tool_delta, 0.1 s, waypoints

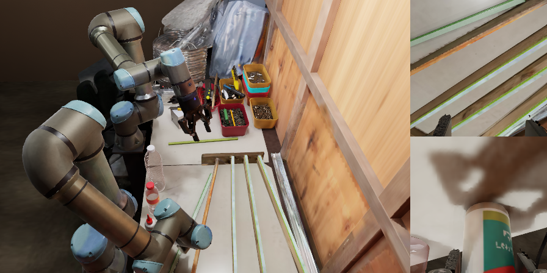R -198 1057 538, -63 67 40, -54 0 -84, 48. L -4 753 766, 35 88 -32, 68 0 73, 62. Camera 1115, 0 71 71, 100 -1 0

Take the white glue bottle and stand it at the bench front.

R500500479500500500532 L500500500499500500501
